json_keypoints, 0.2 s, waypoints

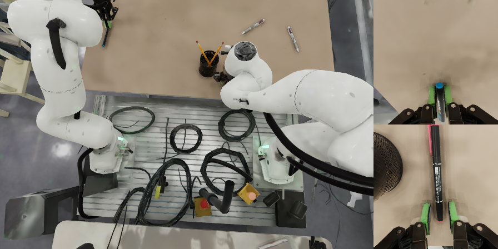R 288 -139 20, 15 1 -99, 0 -100 -1, 23. L 562 448 17, -38 3 -93, -8 -100 0, 9. Camera -161 21 983, 24 1 -97, 5 -100 0
{"right": {"points": [270.8, -140.2, 139.2, 288.2, -117.9, 20.6, 288.2, -161.0, 20.3]}, "left": {"points": [607.4, 444.6, 128.2, 561.1, 433.8, 17.1, 563.3, 462.9, 17.1]}}

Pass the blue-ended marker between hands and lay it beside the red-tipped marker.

{"right": {"points": [274.9, -139.3, 175.2, 292.0, -112.6, 56.7, 292.4, -164.1, 56.3]}, "left": {"points": [607.1, 437.2, 154.3, 561.3, 430.0, 43.1, 562.5, 450.2, 43.2]}}
